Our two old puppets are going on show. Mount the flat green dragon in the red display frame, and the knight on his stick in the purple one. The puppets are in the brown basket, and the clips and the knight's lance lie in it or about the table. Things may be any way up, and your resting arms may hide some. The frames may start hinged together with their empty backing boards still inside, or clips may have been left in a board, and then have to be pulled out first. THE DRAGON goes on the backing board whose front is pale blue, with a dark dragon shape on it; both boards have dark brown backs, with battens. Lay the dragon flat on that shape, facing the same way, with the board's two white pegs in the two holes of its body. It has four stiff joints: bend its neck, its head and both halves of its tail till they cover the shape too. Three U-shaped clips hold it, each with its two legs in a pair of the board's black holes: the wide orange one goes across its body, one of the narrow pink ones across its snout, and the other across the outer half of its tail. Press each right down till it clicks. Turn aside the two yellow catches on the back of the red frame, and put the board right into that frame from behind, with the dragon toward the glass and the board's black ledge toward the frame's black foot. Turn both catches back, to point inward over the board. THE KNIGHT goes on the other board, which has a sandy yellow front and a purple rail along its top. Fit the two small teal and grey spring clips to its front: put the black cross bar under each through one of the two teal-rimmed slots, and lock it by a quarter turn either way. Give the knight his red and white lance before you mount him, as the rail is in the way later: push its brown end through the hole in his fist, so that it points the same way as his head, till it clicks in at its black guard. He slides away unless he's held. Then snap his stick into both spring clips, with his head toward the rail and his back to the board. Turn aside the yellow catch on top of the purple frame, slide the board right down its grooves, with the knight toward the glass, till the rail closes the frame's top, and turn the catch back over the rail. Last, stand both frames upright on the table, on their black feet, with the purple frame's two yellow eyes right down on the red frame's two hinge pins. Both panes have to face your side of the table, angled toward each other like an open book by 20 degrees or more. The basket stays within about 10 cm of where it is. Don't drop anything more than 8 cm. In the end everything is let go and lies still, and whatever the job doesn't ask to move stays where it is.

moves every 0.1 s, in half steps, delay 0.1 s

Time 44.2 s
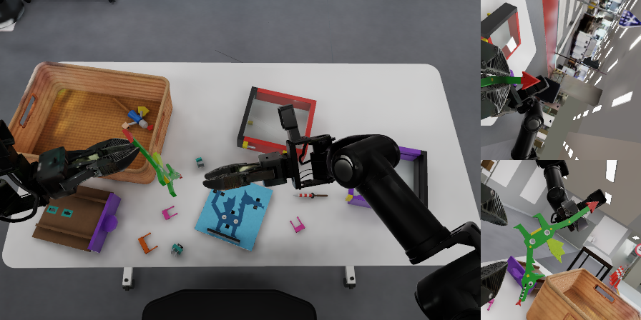C567 R480674309402510483499583556048e584640255 L453651318593498536532458415009e368608226

L518548498491490485492
L512538501493492487492
L504520504497494494492
L504520500496496496492
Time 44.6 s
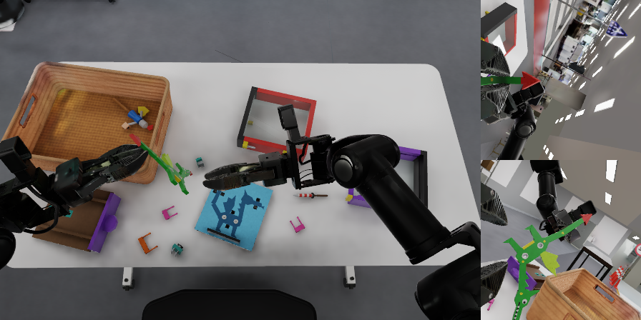C567 R480674309402510483499583556048e584640255 L456658319590490542532452418009e371615226

L504518500499496494492
L506518501497496494492
L506518501497496494492
L504516502499494494492
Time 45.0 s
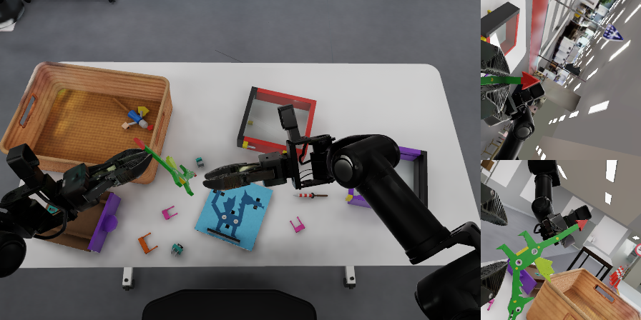C567 R480674309402510483499583556048e584640255 L457661319589488544532450420009e372619227

L506518499497496494492
L504516500496496496492
L502510500
L500506500
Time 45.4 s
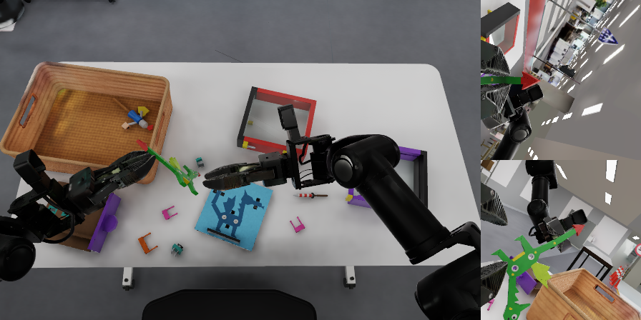C567 R480674309402510483499583556048e584640255 L458663319587485546532447422009e374622226

hold
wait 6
R500500500502500502500 L500498498
R500500500506500505500 L502498498500502500492
R502504498511498507500 L507494495500506500492
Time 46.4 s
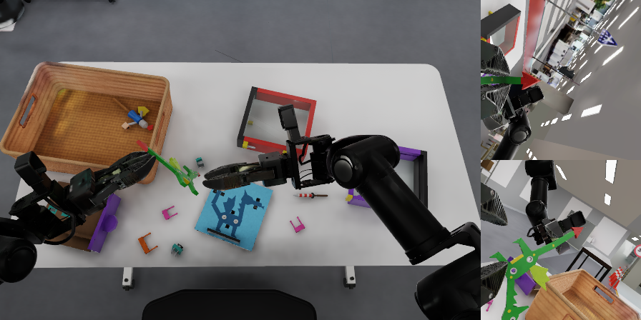C567 R480673309402509483498582557048e584640255 L458664319587485547533447422009e374622226

R502506498515498510500 L509492493500508500492
R502510496521498512500 L509490493500508500492
R501510494525498515500 L511488491502510500492
R501510494524498517500 L513484489502512500492
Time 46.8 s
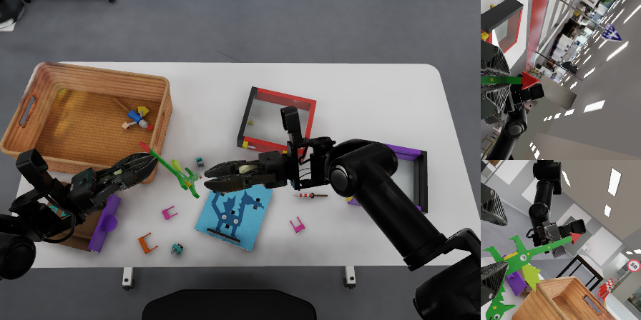C567 R481673310402503483491573568048e584642253 L459663318589485543529446421009e374622227

R503510494524496517500 L513486489500510500492
R502510496515498510500 L509490493500506500492
R502508496513500507500 L509490493502506500492
R502504496517498510500 L511488491502508500492
